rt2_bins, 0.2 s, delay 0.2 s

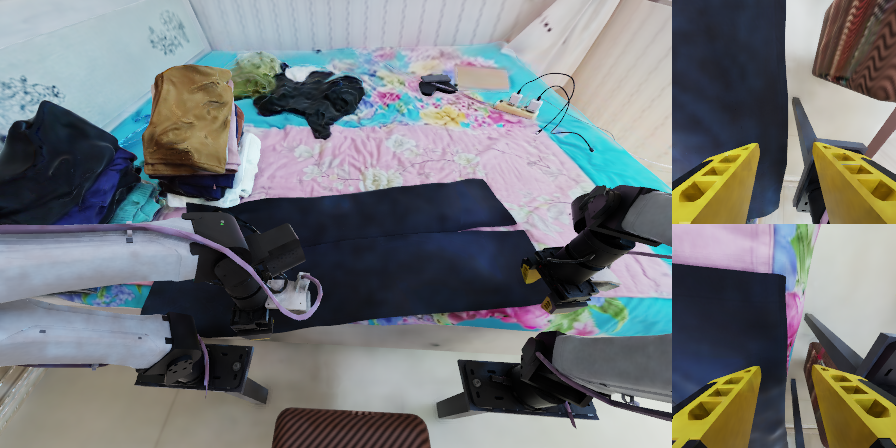R 167 -381 58, -1 1 -100, -99 -14 1, 51. L 90 181 60, 0 1 -100, -99 -16 0, 52. Camera -92 6 563, 65 7 -76, 7 -100 -4

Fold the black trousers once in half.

0 128 128 122 128 127 128 118 128 127 122 127 128 128 117
